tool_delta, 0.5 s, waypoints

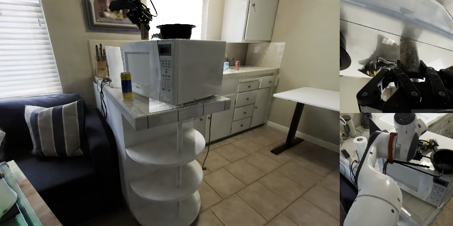R -133 -104 991, 30 80 51, -86 -1 52, 44. Camera 271, 0 36 93, 100 1 0

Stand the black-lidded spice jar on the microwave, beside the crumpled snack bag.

R494498517502499500460
